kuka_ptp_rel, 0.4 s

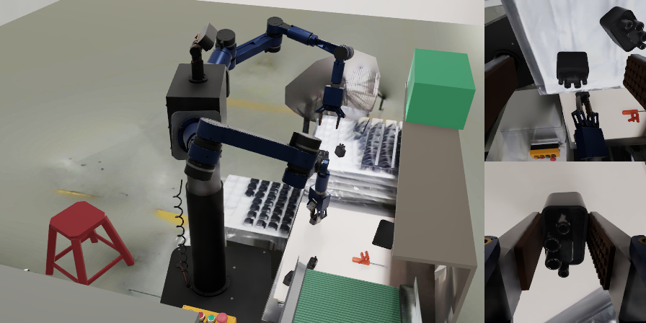R joints -18 84 -65 -95 -51 33, 432 -36 51, 0 24 -97, -61 77 19, 30. L joints 1 35 -72 58 -77 84, 495 294 304, -10 -27 -96, 93 -36 0, 70. Torso joints 209. Base. Camera 187 -1534 1352, -4 82 -56, 100 4 0

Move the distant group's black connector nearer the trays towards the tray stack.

R: PTP_REL {A1 -1.08, A2 1.65, A3 2.72, A4 -0.01, A5 0.62, A6 -1.31}
R: GRIP(26.2)
L: GRIP(70.7)
